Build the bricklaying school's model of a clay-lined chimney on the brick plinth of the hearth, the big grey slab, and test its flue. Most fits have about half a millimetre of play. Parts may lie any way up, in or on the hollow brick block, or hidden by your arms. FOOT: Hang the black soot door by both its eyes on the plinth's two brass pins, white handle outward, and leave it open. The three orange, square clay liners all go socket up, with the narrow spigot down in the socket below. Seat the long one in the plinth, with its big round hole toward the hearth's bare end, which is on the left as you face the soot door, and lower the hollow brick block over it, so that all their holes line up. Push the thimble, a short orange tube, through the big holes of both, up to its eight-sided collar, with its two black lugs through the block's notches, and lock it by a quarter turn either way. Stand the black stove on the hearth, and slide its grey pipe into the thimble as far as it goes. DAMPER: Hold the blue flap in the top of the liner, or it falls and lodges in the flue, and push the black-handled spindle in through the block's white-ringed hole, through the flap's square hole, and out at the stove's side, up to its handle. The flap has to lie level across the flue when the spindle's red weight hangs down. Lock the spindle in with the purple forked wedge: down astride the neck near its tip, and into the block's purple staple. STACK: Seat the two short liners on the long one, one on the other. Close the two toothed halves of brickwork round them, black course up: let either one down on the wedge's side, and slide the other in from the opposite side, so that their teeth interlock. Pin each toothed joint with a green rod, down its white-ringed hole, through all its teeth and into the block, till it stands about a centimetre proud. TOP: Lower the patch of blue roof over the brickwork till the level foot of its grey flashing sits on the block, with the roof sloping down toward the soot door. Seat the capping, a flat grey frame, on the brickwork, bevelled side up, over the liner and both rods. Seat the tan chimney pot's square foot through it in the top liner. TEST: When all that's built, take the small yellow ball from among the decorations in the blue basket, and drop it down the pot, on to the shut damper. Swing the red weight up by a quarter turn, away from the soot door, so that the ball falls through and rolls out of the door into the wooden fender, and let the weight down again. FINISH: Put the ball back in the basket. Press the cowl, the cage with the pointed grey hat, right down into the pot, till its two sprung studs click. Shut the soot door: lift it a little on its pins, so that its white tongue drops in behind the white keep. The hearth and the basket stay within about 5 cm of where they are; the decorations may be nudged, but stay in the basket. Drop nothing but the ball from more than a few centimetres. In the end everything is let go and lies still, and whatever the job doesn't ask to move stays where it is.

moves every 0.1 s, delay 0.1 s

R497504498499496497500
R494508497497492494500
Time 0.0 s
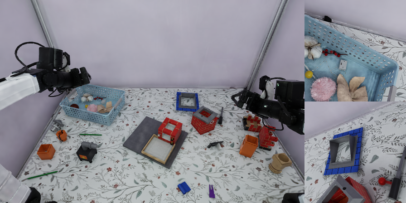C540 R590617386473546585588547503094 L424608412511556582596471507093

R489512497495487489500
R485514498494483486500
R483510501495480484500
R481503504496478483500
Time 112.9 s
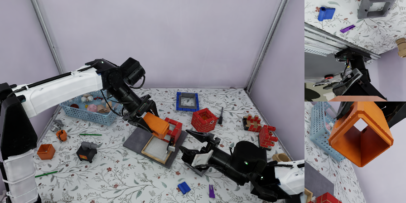C540 R526621342426505567534417544061 L504613350564572473558479579048

R514529530478496508500
R507527518483496505500
R505523517486497506500
R504514517489498507500
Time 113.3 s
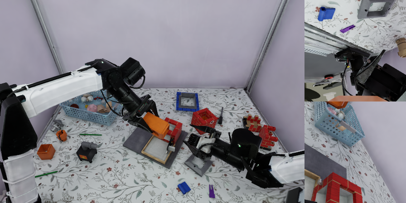C540 R532629352427515566539429559061 L504613350564572473558479579048

R504509517491499507500
R505507519493500506500
R502503515495499507500
R502504514495499506500
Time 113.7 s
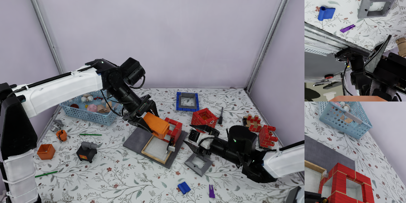C540 R533634357426519565541437565061 L504613350564572473558479579048

R502503511496500505500
R501500508497500505500
R501499507498500505500
R503502509497500504500
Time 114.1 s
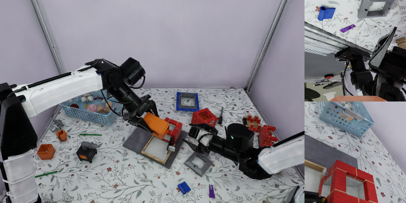C540 R533636360425520564543441568061 L504613350564572473558479579048

R503503509497500503500
R503502509497500503500
R502502508498500503500
R502501506499500503500
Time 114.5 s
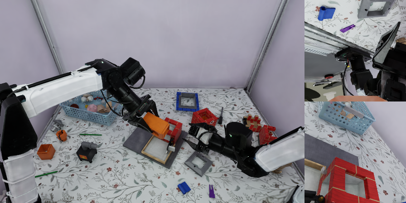C540 R533638362425521563544444570061 L504613350564572473558479579048

R502499504
R502497502
R502496502
R503497503
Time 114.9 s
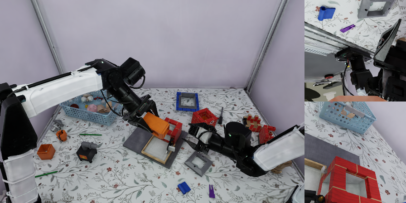C540 R533639363425520563544445571061 L504613350564572473558479579048

R503498503
R503499502
hold
hold
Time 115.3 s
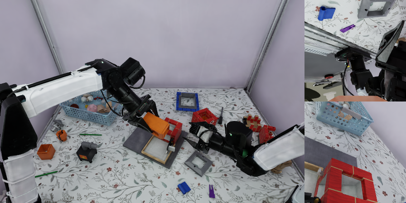C540 R534638364425519563545445570061 L504613350564572473558479579048

hold
R501502500
R501502500
R501502499
R501502499
R500502499
R500502499
R500502499
R502508504497501499500
R503514509495502499500
R504517511495502499500
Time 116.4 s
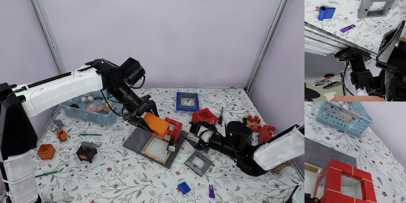C540 R534639364425519563546446571061 L504613350564572473558479579048

R503513510496502499500
R500501507
R497493505
R496491505 L500502503504502501490
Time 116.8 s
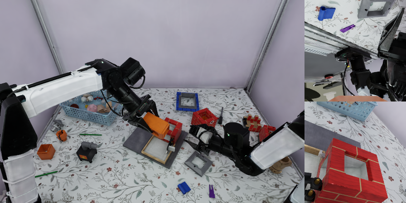C540 R536645366427525564546449573061 L504613350564572473558479579048

R497492504 L499504506508504501490
R497492504 L501505511515507502490
R497493504 L502508516520510503490
R498494503 L505509521525512504490
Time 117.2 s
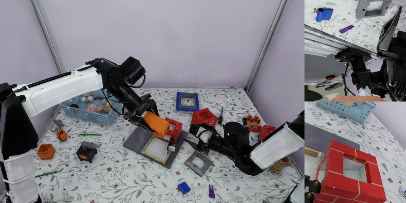C540 R535644366427524564546449572061 L504613351563573475560474576048

R499496502 L506510522527513505490
L506511523528513505490
L506511524529514506490
L505510526529514506490
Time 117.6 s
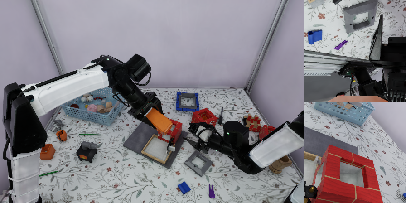C540 R535643367427523564547449572061 L507614355560578484568461562048

L506510527530514506490
L505511527529514507490
L506511527530515508490
L507509528530515508490
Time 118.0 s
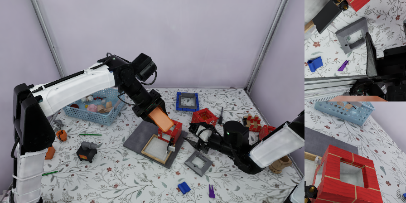C540 R535643367427523564547449572061 L510616361556583494577452542048

L507510528530515508490
L506510528530515509490
L507509530530515509490
L509507532531515509490
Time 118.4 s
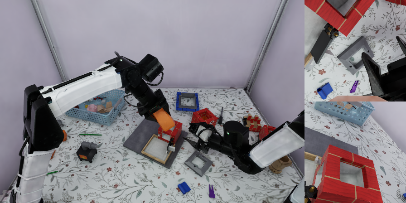C540 R535643367427523564547449572061 L513619365550586505584450520048

L509507532531515509490
L509506532531515509490
L509505532531514509490
L511504533531514509490
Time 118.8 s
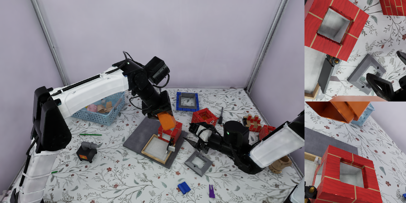C540 R535643367427523564547449572061 L515622370545588515589454497048

L511504534531514510490
L511503533530514510490
L511504532530513511490
L510503531529512511490
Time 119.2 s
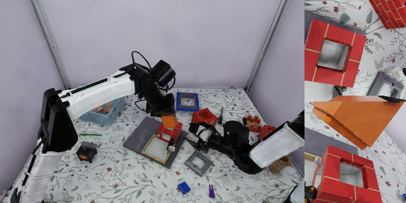C540 R535643367427523564547449572061 L518626375541587527590465475048

L510502531529512511490
L511501529527510509490
L511501528525509508490
L510504525521506506490
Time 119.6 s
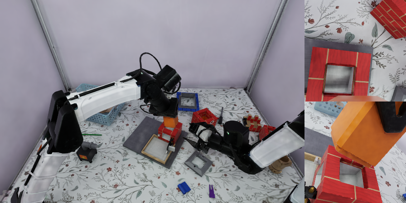C540 R535643367427523564547449572061 L521629379538585537588479458048

L508508521518504505490
L505508518514502504490
L501510514511501504490
L499509512509500504490
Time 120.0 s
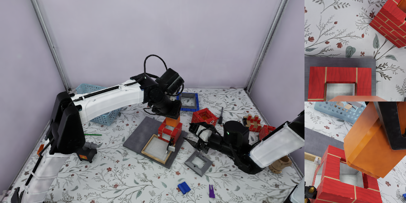C540 R535643367427523564547449572061 L524631381538582543586485451048

L498510511508499504490
L497510510507498504490
L497510510507498504490
L496512509506498504490
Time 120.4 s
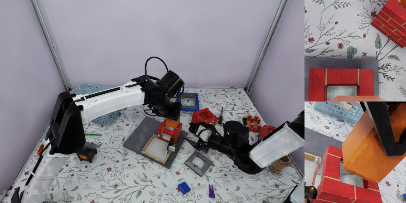C540 R535643367427523564547449572061 L524633382537582544586487451048

L496510509506498504490
L496508509506499503490
L497504510507499503490
L497504510507499503490
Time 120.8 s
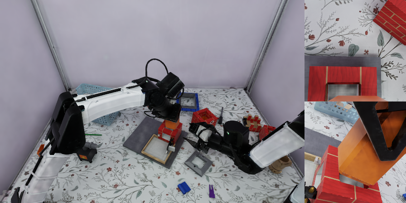C540 R535643367427523564547449572061 L523636381536583543586488451048

L498501510507498502490
L498501510507498502490
L498501509506498502490
L498500507505499502490
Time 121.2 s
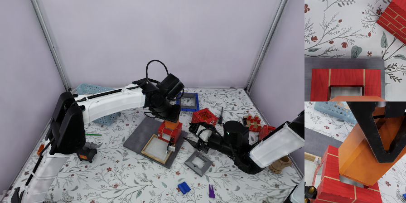C540 R535643367427523564547449572061 L523636382535582545587490451048

L499499505503499501490
L499500502
hold
hold
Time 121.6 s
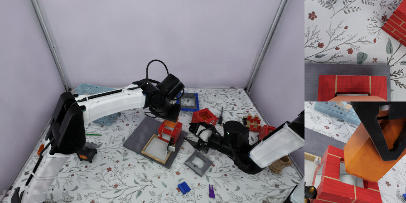C540 R535643367427523564547449572061 L523636384534580549587493451048

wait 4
L500505499
L500510499
L500513499
L502512500
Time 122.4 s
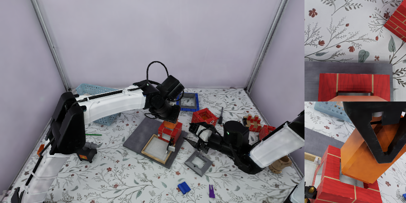C540 R535643367427523564547449572061 L522638384533581548587494452048

L503507501
L503505501
L498504507501499500490
L493504512501498501490
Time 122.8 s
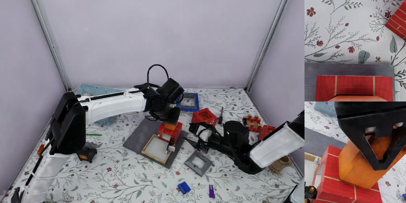C540 R535643367427523564547449572061 L523640384534580550587493452048

L491503515502497501490
L490502518503497502490
L490502518503497502490
L491501516502497501490
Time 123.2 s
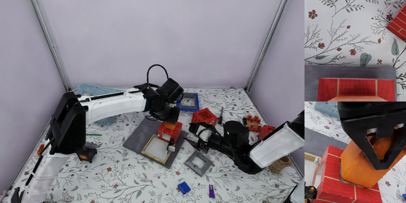C540 R535643367427523564547449572061 L522640385533580550587494452048

L493501513504497501490
L495502510505498502490
L495502509507498502490
L496501508508497502490
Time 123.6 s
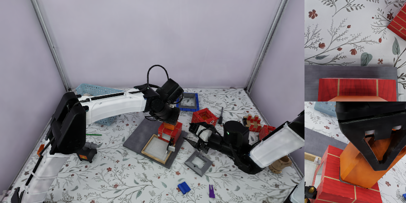C540 R535643367427523564547449572061 L522641385533580551587495451048

L497502504508498502490
L499503501508498502490
L501504498506499501490
L502505495504500500490
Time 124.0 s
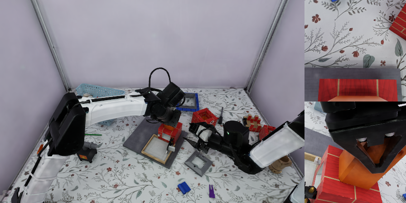C540 R535643367427523564547449572061 L523641384531576556587501451048

L502504497
L502504497
L500504500
L500504499
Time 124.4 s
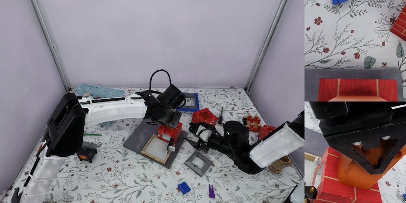C540 R535643367427523564547449572061 L523641384531575559587502451048

L500504500
L500505500
L500504499
L500504499
L500504499
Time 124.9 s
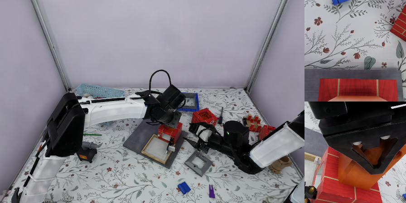C540 R535643367427523564547449572061 L523641384531575559587502451048

L500504500
L500504500
L500504500
L500504500
R503501502497502501500 L500503500499500500516
R507503503494505503500 L501501500500500500516
R514502506491508505509 L501501499500500500514
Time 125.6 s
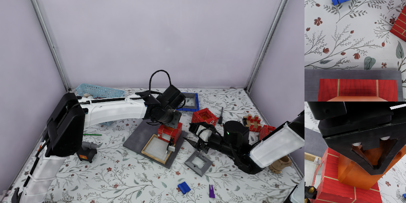C540 R535642367427523564547449572061 L523642384531575559587502451056

R520502508488511507509
R528503510486514508514 L498496498499499501500
R533505511485516509509 L496494496
R537509512484517510514 L492488491
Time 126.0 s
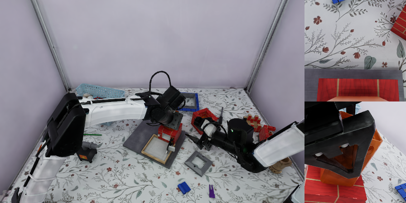C540 R540639370431521569558458570075 L523642384531575559587502451063

R539513513483518510509 L489483486
R541517514483519511511 L487472482
R541519514483519512506 L487456482501499499500
R542523515483519512505 L490441486504499496500
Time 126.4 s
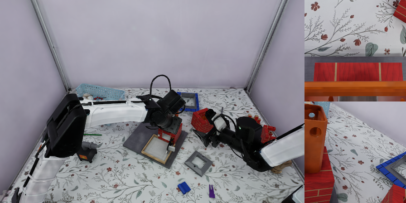C540 R551639375441522578573474563090 L521645380529577557586505450063

R542525515484519513500 L490438489506500494500
R538530515484518511500 L489442493507500494500
R534537515485517509500 L489447495507500494500
R523536515487513505500 L493445497510500492500
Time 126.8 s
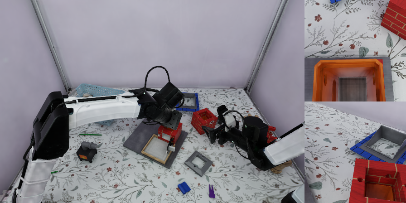C540 R563644380453526584586491551092 L520633377534574559586502449063

R516531516491510503500 L496441498513501490500
R507520515495506501500 L496438496517502486500
R501509516498504501500 L497436495520503483500
R499502513 L493446492521503482500
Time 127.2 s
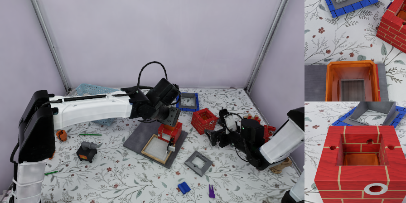C540 R568654383460535584590498544092 L519625375539567563585500447063

R500500510 L493453491521503481500
R500503506 L492468491520503482500
R500504505 L493476491519502483500
R501504505 L493484492517502485500
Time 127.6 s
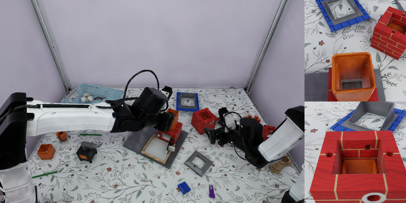C540 R568653384460534585590499543092 L514623370549553569582499443063

R500504505 L494487492516502486500
R500503505 L497479496514501487500
R500500503 L498477498511501489500
R500498502 L499475499509500490500
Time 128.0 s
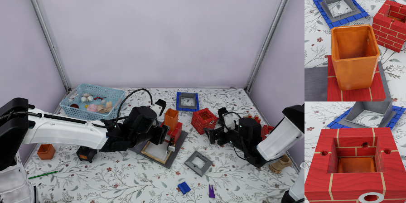C540 R568654385461535585591499542092 L511631366553545572580500440063

L497479499508500492500
L496484498506500494500
L497483499506500495500
L498482500505499496500
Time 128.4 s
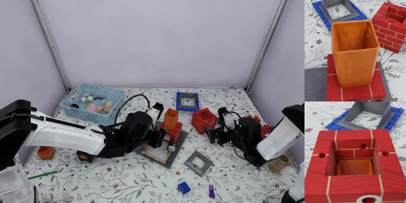C540 R568654386462535586591499541092 L509633365555541573580500439063

L499481500504499496500
L498482500504499497500
L497485499503499497500
L496486499503499498500
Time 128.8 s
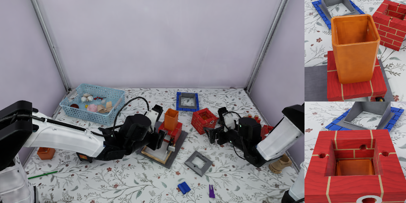C540 R568654386462535586591499541092 L509635364555541573579501439063

L498483500503499497500
L500480501503499496500
L501478502504499496500
L501478502504499496500
